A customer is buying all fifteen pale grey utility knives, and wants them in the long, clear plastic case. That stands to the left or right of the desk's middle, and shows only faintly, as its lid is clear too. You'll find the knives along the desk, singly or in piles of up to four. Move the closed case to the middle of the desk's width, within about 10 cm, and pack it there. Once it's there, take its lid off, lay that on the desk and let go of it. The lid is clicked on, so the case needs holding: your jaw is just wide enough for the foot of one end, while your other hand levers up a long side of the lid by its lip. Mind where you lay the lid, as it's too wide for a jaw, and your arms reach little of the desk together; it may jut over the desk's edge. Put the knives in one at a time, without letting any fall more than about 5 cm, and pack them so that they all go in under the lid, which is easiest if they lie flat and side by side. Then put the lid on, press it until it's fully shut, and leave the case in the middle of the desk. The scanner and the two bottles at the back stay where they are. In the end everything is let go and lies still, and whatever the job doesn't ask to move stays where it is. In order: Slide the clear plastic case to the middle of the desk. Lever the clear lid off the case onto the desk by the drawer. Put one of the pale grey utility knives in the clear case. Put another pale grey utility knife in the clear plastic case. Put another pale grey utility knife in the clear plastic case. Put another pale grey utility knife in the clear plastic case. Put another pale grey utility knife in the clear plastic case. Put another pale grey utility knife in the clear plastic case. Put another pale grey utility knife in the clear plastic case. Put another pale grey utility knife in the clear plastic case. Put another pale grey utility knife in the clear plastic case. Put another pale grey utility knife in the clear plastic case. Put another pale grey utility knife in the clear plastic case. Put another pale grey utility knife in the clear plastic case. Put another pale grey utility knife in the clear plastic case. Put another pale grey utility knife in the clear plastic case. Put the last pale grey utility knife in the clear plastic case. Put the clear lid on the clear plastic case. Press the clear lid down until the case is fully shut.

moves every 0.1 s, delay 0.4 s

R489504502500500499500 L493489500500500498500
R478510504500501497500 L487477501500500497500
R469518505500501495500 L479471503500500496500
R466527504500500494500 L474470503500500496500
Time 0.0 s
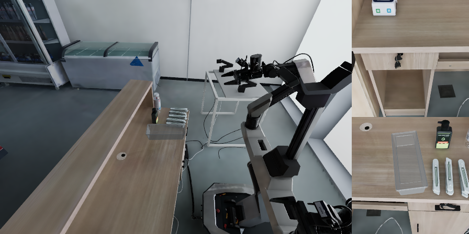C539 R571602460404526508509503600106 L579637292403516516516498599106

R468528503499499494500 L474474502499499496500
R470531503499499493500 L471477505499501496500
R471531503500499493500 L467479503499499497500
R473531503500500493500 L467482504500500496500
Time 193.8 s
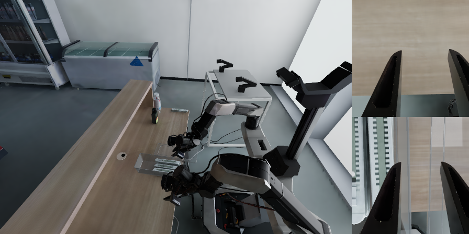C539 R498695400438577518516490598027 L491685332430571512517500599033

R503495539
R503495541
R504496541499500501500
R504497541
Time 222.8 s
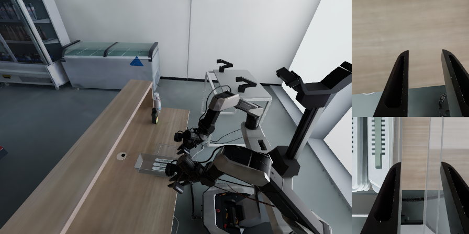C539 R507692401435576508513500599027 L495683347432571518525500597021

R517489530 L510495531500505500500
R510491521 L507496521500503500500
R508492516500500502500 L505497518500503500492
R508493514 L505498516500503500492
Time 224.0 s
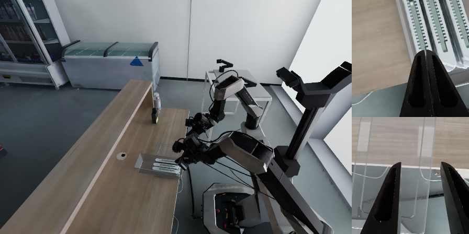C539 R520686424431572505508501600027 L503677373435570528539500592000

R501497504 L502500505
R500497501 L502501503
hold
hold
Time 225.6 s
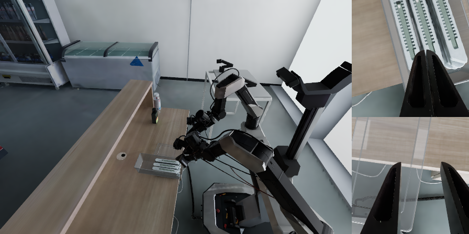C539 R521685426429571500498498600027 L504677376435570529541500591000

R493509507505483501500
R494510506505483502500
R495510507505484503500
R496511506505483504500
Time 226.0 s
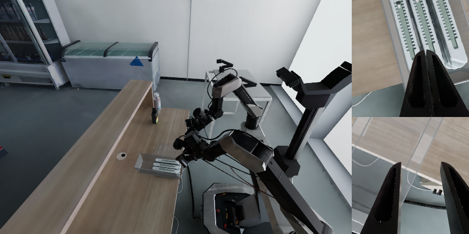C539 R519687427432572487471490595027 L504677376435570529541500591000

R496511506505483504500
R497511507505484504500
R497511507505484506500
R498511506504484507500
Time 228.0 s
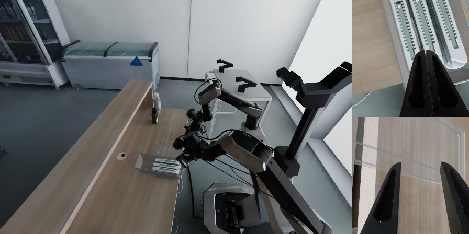C539 R519701431444547432431428507027 L504677376435570529541500591000

R509519506502490514500
R510518506502491515500
R511518505501492514500
R510516504501494511500
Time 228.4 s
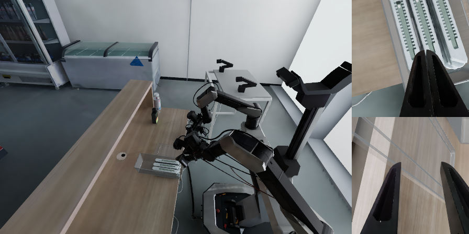C539 R522706432448538424448415493027 L504677376435570529541500591000

R508514504501495508500
R505510502500498504500
R502508500499498504500
R502508497499496506500
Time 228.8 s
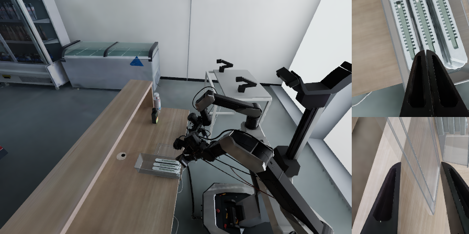C539 R525710433452529417471406484027 L504677376435570529541500591000

R502509495499495506500
R502509494498494506500
R502508496498496504500
R501507498
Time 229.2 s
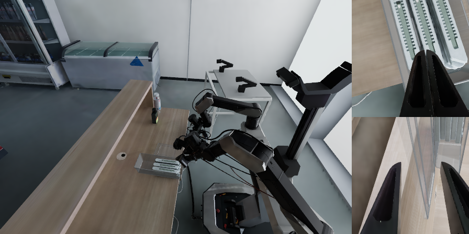C539 R527713433454524414483403482027 L504677376435570529541500591000

R502505498
R501502498
R501502499
R501502499
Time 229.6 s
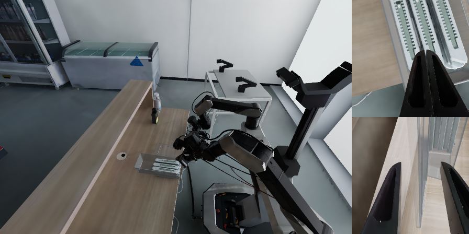C539 R527715432457519412492402483027 L504677376435570529541500591000

R501502499
hold
hold
hold
R497501495
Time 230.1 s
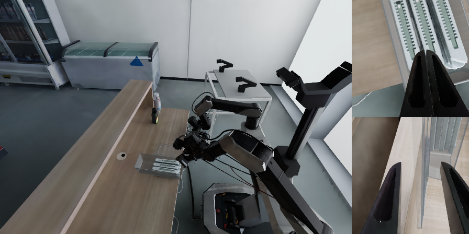C539 R527716432457519412492402483027 L504677376435570529541500591000

R495502490
R494503486
R495504486
R496503489
R497503492
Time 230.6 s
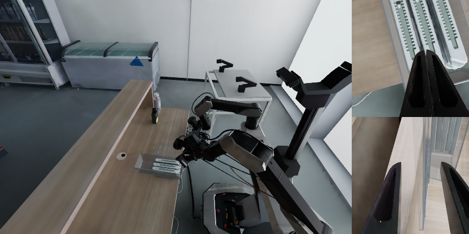C539 R527716431458519411491402484027 L504677376435570529541500591000

R498502496
R499501498
R499500500501501500473
R499500501501501500473
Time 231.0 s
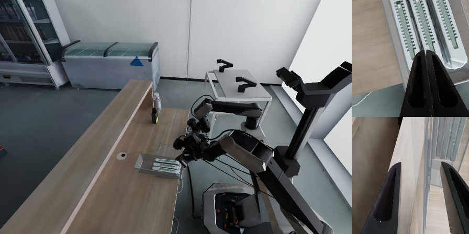C539 R525717427458519411492402484027 L504677376435570529541500591000

R499500501500500500486
R499500501500500500492
R500500501500500500492
R500500501500500500492
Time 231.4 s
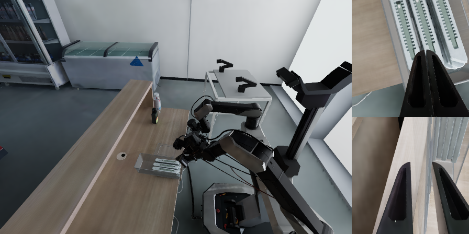C539 R525717426458519411492402483012 L504677376435570529541500591000

R499491501501500499492
R498481501
R497470500502500499492
R494463501503500500492
R492457501
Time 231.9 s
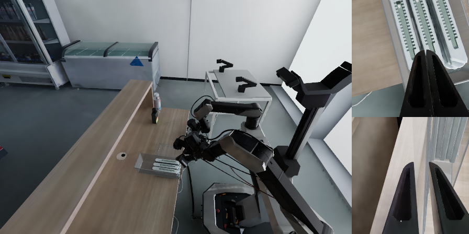C539 R525717426458519411492402483009 L504677376435570529541500591000

R491455500502499502492
R491457498501498503493
R490456496501497503493
R486461490501497503493
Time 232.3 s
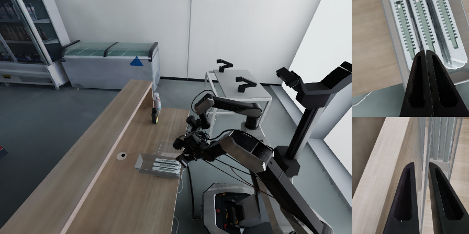C539 R525708426459523412488403481008 L504677376435570529541500591000

R481465484500498503494
R477475476500498505494
R477486472500498504494
R478494469499498503494
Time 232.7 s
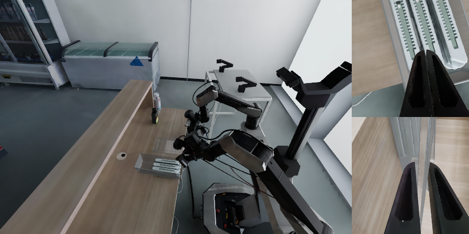C539 R523697426460525412487403479008 L504677376435570529541500591000

R478498469499498502494
R480502469499499502494
R479502469
R488502479
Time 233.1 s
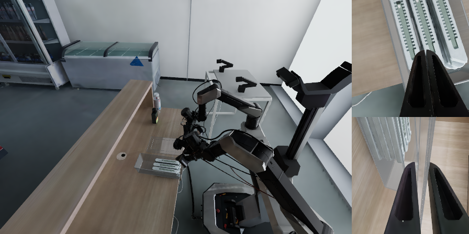C539 R514688417461524411489403479007 L504677376435570529541500591000

R490501481499498501494
R488502482
R486501482
R493501487
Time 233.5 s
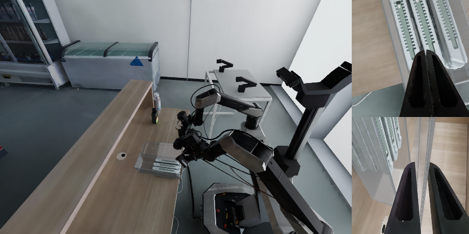C539 R506688407461523411491403479007 L504677376435570529541500591000

R496503489
R496504491
R496504489499500501494
R496504490
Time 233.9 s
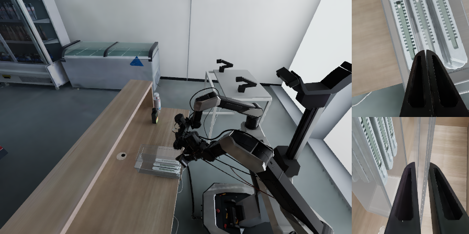C539 R502688401462522410491403480007 L504677376435570529541500591000

R497504491
R497503492
R497502492
R497502493
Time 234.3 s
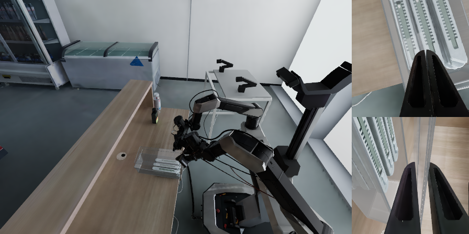C539 R500690398462522410490402480007 L504677376435570529541500591000

R498501495
R499500497
hold
R499498499
